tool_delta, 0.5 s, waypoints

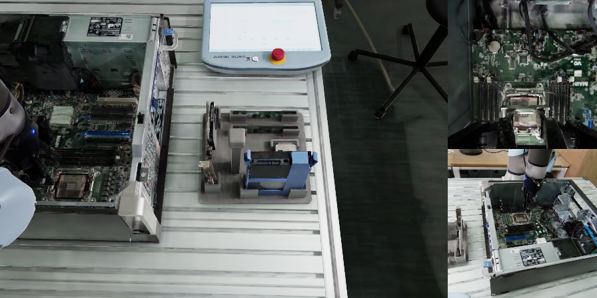R -323 639 284, 0 100 0, 3 0 100, 30. Camera 734, -1 89 46, 100 1 0

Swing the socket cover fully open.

R514500502500500500499
